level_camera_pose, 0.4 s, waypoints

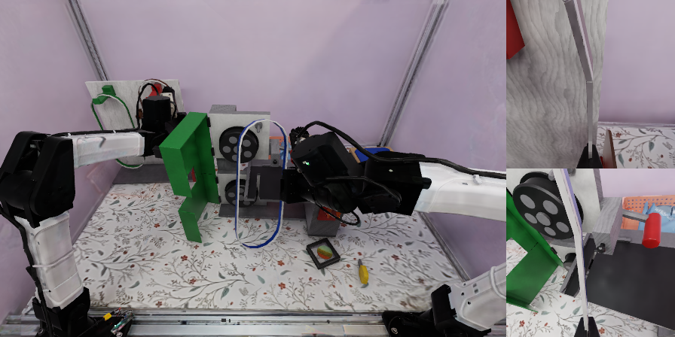R 71 372 409, -39 50 77, 92 21 33, 2. L -261 395 745, -2 23 97, 100 -1 2, 2. Camera 647, -1 64 77, 100 1 0
R518593352461550577592521533002 L435599436498523597600499502002

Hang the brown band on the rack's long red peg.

R507591348497527596600507501000 L434607438497522597600498503000
